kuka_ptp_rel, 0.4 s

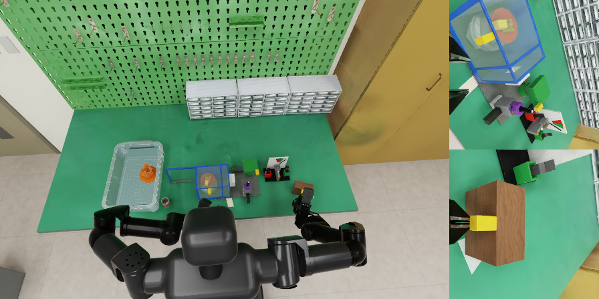R joints -18 -76 80 -98 -92 -27 -34, 393 -495 53, 72 -28 -63, -36 -93 0, 0. L joints -58 47 -106 -139 79 7 69, 322 -8 214, 71 -41 -58, -50 -86 0, 30. Camera -109 -39 1425, 53 -3 -85, -8 -100 -1

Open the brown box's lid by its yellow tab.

R: PTP_REL {A1 -6.55, A2 -6.04, A3 -4.47, A4 -4.78, A5 -7.43, A6 14.99, A7 0.91}
L: PTP_REL {A1 0.58, A2 -0.17, A3 0.67, A4 0.24, A5 -0.05, A6 0.12, A7 -0.40}
L: GRIP(29.5)
